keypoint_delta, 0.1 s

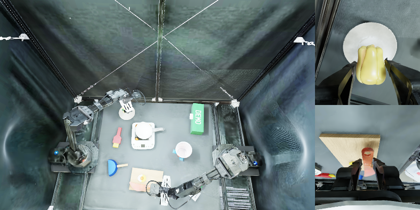R 21 1214 31, -56 82 12, -13 5 -99, 22. L -191 1197 540, 0 100 1, 49 1 -87, 44. Camera 1263, 2 90 43, 100 -3 0

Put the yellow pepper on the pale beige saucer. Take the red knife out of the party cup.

R502523499495500476501497519 L497503497478499537520500461
